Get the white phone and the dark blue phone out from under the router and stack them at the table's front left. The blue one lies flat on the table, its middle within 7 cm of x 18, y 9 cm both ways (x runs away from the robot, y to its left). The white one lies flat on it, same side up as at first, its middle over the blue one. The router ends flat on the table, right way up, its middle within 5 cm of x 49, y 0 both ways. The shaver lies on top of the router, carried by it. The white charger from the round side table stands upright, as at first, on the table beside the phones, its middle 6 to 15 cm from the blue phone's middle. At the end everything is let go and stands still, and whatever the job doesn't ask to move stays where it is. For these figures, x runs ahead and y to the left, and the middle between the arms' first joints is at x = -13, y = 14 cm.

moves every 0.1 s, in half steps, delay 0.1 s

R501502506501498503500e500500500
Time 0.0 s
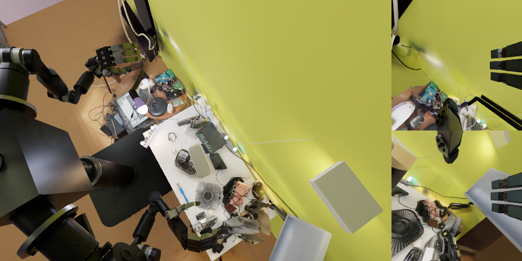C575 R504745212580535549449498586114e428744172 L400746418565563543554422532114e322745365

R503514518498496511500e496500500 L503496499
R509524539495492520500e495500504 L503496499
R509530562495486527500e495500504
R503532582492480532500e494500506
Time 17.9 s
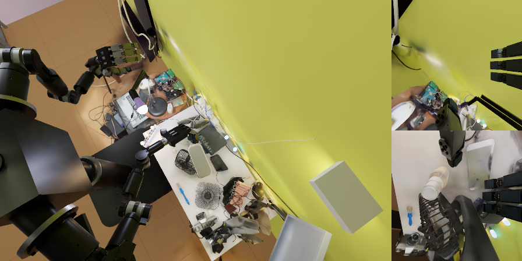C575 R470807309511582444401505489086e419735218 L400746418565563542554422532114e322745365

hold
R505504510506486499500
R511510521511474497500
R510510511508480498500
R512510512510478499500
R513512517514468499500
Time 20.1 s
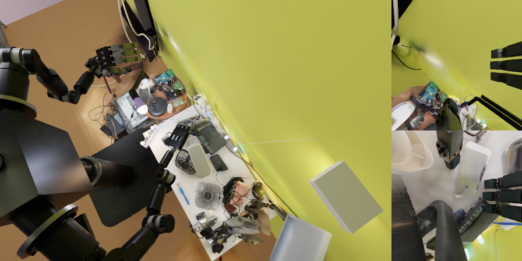C575 R473815316528592472414511451086e444742202 L400746418565563542554422532114e322745365

R502504497498498499460
R502504497498500499460
hold
hold
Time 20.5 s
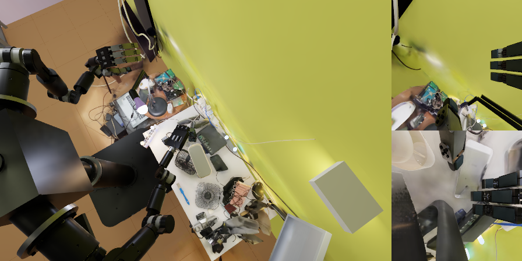C575 R474816315529591471414511450047e444742202 L400746418565563542554422532114e322745365

hold
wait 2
R501496498
R500490500
R500486500
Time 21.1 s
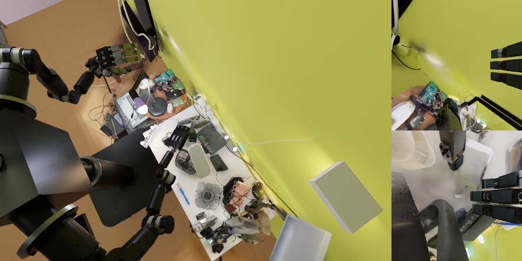C575 R474816314530591470414512450046e444742201 L400746418565563542554422532114e322745365

R500484500
R500480500500500500492
R500476500500500500492
R500482500
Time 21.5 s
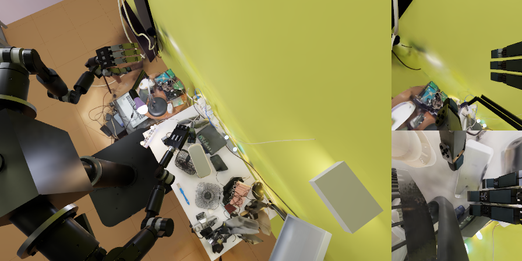C575 R474811314530591470414512450038e443742199 L400746418565563542554422532114e322745365

R498494499
hold
hold
hold
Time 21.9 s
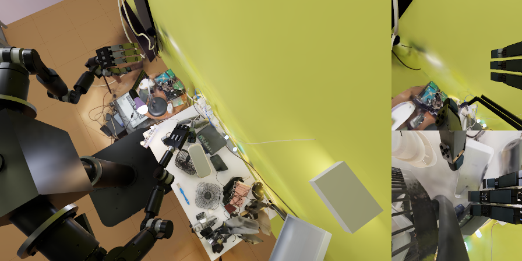C575 R474810314530591470414512450038e442743198 L400746418565563542554422532114e322745365

R490494501
R479488504
R474488505
R475488503
R475488503
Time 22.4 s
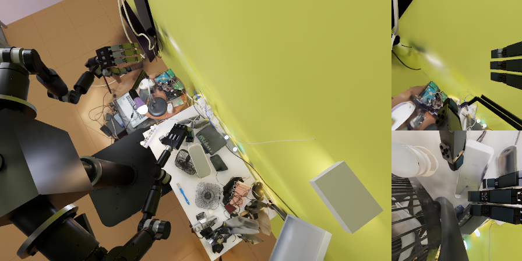C575 R470808315530590470414512450038e437743198 L400746418565563542554422532114e322745365

R475488503
R472488504500502500500
R472488504
R482492503
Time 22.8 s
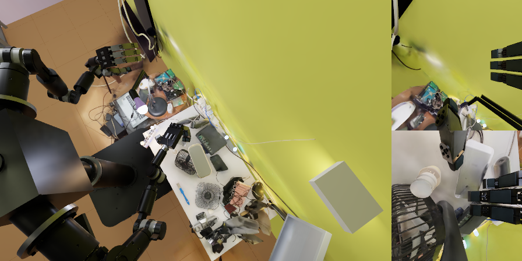C575 R465806315530590470414512450038e433743198 L400746418565563542554422532114e322745365

R484492499
R479488499
R474488500501502503500
R472488499
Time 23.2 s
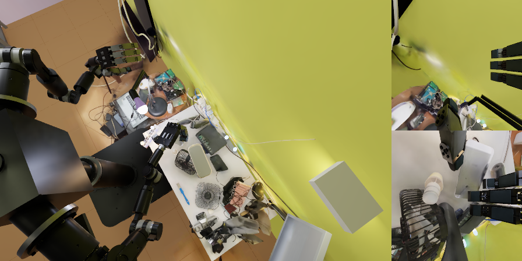C575 R461803315530590470414512451038e428743197 L400746418565563542554422532114e322745365

R472488499
R472488499
R475488499
R474486500500502500500
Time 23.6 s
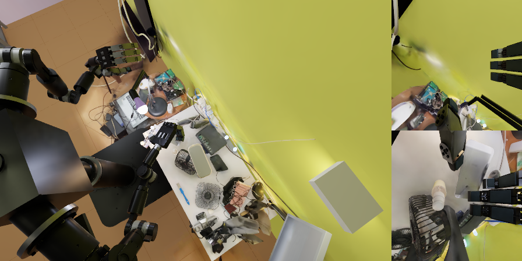C575 R454801315529591469414511451038e422743197 L400746418565563542554422532114e322745365

R484492499
R483492497
R481490493
R476490493500502500500
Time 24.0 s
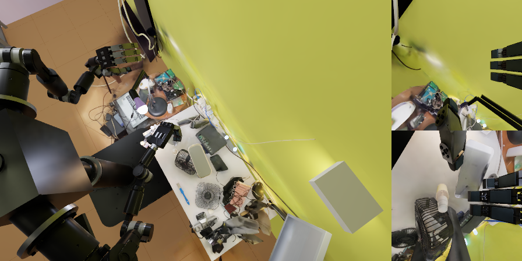C575 R451799314529591469413511452038e418742196 L400746418565563542554422532114e322745365

R475490491
R475488491
R484492495
R485494491500502500500
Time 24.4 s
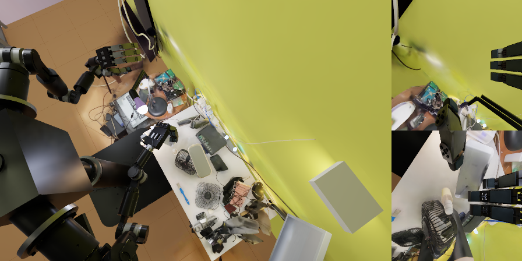C575 R446796313529591469413511452038e412741194 L400746418565563542554422532114e322745365

R482492484
R480490483502504501500
R480492483
R481492481
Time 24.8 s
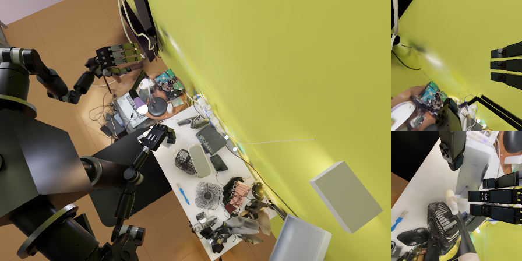C575 R442795309528591469412511455038e408741191 L400746418565563542554422532114e322745365

R485492479500502500500
R486494477
R483494478500504500500
R483494478
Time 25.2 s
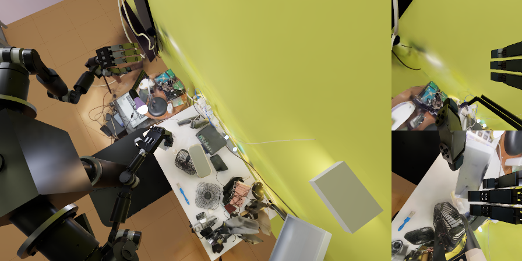C575 R439793305527591468411512456038e405740187 L400746418565563542554422532114e322745365

R490496486
R494498482499502502500
R494498475500504500500
R491498473e501502479
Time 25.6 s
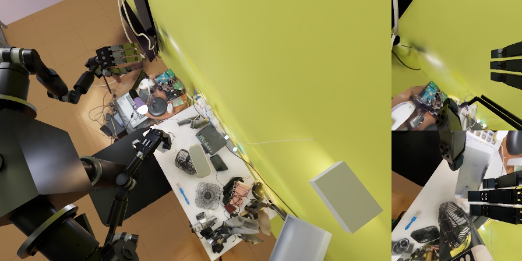C575 R437792300526591468410511458038e402739184 L400746418565563542554422532114e322745365

R491498473498504499500
R492500474
R494500475500504500500
R498502473500506500500
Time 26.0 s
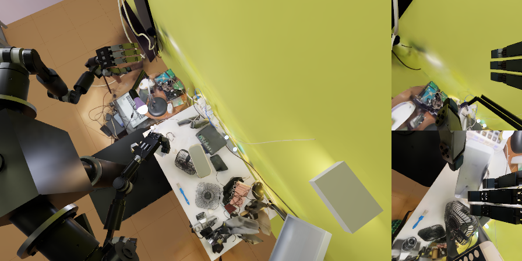C575 R435792295526591467409512461038e401739179 L400746418565563542554422532114e322745365

R496502472500506500500
R496502472
R498502473500504500500
R501506472500506500500
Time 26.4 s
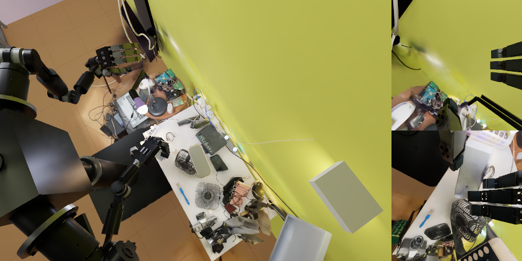C575 R435792289525591466407512464038e400738175 L400746418565563542554422532114e322745365

R502508473500508500500
R502508473500508500500
R502508473500506500500
R502510473500506500500
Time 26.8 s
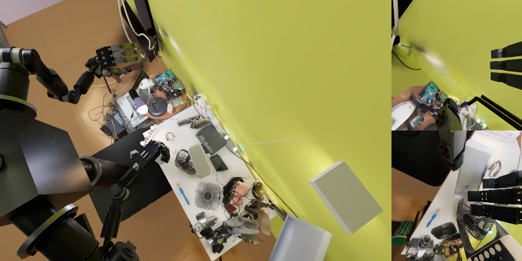C575 R435794283523591465406511469038e399738172 L400746418565563542554422532114e322745365

R503506480
R504508482500506500500
R506512478500508500500
R507512476498508499500
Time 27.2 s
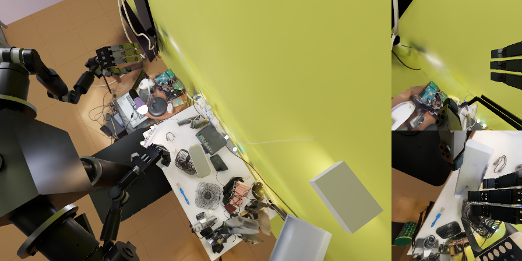C575 R436796279521591464404511474038e399737170 L400746418565563542554422532114e322745365

R507514476498508499500
R507514476500508500500e511504493
R507512476500508500500e512504491
R507512476500508500500
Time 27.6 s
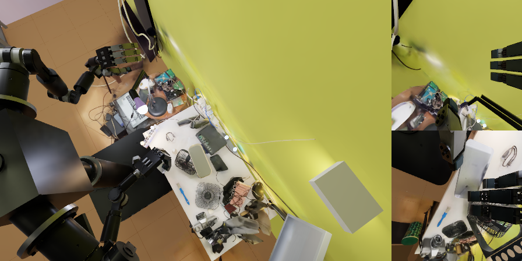C575 R437799273519591462403511479038e400737168 L400746418565563542554422532114e322745365

R508512479500506500500
R510514480500506500500
R510514480500508500500
R511514479500508500500
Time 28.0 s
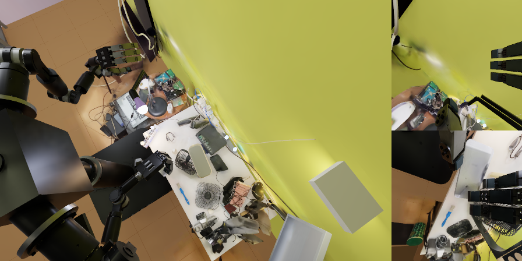C575 R439801270517591462402511484038e401738167 L400746418565563542554422532114e322745365

R511516479500508500500
R511516479500508500500
R510514480500508500500
R510516480498508499500
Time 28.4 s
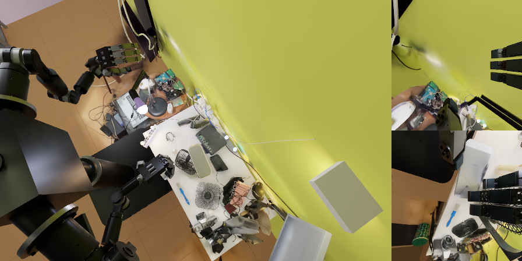C575 R441804266514591461401511490038e401738167 L400746418565563542554422532114e322745365

R510516480498508499500
R506508487
R506508487501504498500
R510512483501508498500
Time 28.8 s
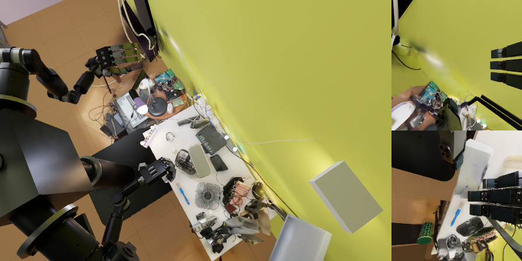C575 R443807262512591460401511495038e401738167 L400746418565563542554422532114e322745365

R512516481500508500500
R510516480500508500500
R511516479500508500500
R512516481500508500500
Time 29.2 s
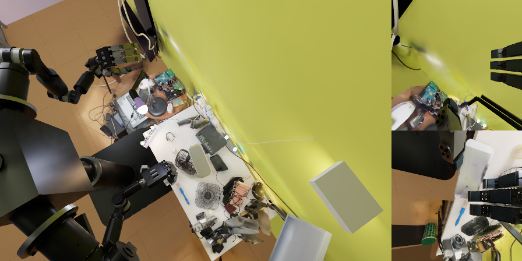C575 R445811257510591459401511501038e402738167 L400746418565563542554422532114e322745365

R510514483500508500500
R506508490
R502510497
R500516500
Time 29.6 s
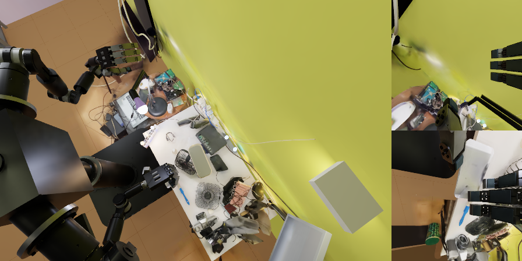C575 R447814254508591459401511505038e402738168 L400746418565563542554422532114e322745365

R500516500
R502508501
R502504501
R499502502500500500526
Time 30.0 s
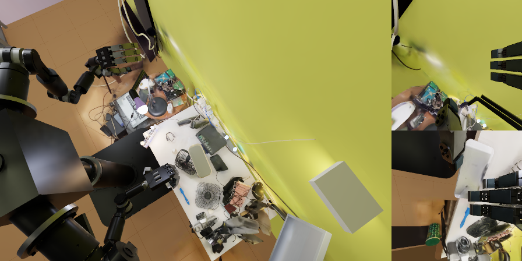C575 R447816254508591459401511505038e403739169 L400746418565563542554422532114e322745365

R500500500500500500526
R500500500500500500507
hold
hold
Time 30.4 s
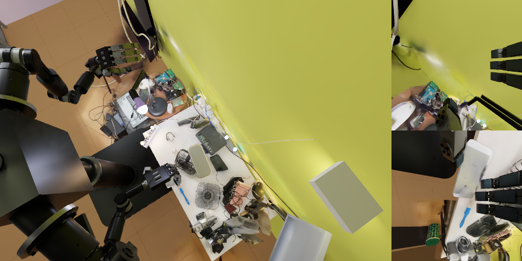C575 R447816255509591459401512505062e403739169 L400746418565563542554422532114e322745365

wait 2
R497500498500500500520
R495498497500500500520
R498486496500500500507
R498476499
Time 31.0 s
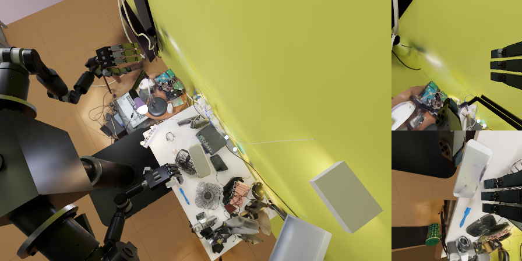C575 R446815254508591459401511505083e402738169 L400746418565563542554422532114e322745365

R498472499
R500482500
R500486500500500500507
R500482500500500500507
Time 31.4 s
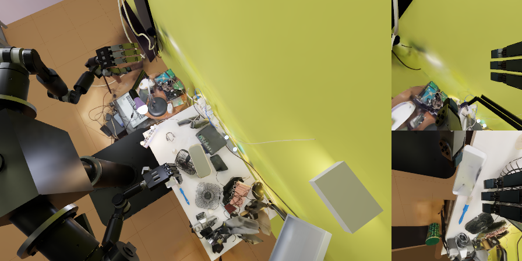C575 R446810254508591459401512505089e401737166 L400746418565563542554422532114e322745365

R500488500
hold
hold
hold
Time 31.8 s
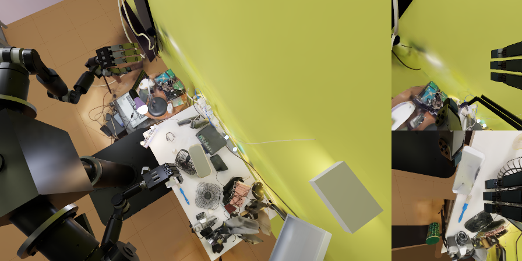C575 R446809254509591460401512505089e400737165 L400746418565563542554422532114e322745365

hold
R495488509501500503500e496498500
R480460528505498508500e488494497
R465424549509494515500e480490495
R456396560515492518500e474486493
R458386561517490518500e471484494
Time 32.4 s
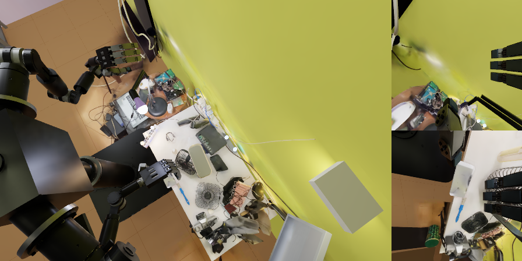C575 R441794263502594465400503502089e397735165 L400746418565563542554422532114e322745365

R468392548517490515500e474486496
R481428531513494510500e485492498
R493474512505498503500e496498500
R499496502
